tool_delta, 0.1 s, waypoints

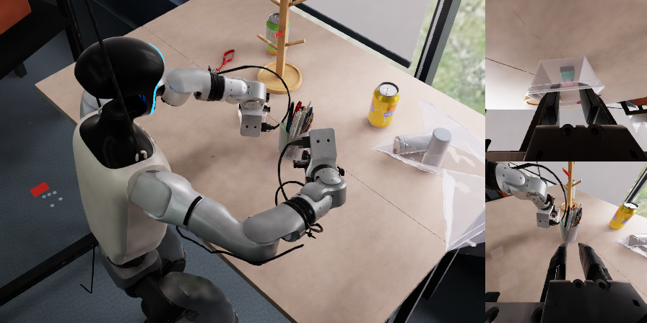R 147 900 771, -11 40 91, 99 1 12, 18. L 21 1036 1036, -5 86 51, -100 -8 4, 27. Camera 1069, 0 77 64, 100 0 0

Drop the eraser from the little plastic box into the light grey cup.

R500501501500500500499 L502501502500500500501
